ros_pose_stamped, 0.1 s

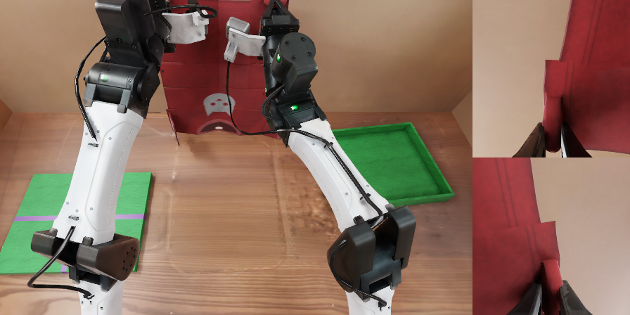R 625 -73 476, 95 3 31, -31 -2 95, 11. L 609 151 494, 100 2 -4, -4 0 -100, 11. Camera 62 5 783, 55 0 -83, -1 -100 0
right_pose: {position: {x: 0.6253, y: -0.0726, z: 0.4757}, orientation: {x: 0.412, y: 0.420, z: 0.585, w: 0.558}}
right_gripper: {position: 0.0108}
left_pose: {position: {x: 0.6090, y: 0.1509, z: 0.4935}, orientation: {x: -0.514, y: 0.505, z: -0.486, w: 0.494}}
left_gripper: {position: 0.0109}

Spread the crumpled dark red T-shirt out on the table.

right_pose: {position: {x: 0.6283, y: -0.0748, z: 0.4715}, orientation: {x: 0.414, y: 0.423, z: 0.581, w: 0.558}}
right_gripper: {position: 0.0000}
left_pose: {position: {x: 0.6165, y: 0.1509, z: 0.4818}, orientation: {x: -0.518, y: 0.510, z: -0.482, w: 0.489}}
left_gripper: {position: 0.0000}
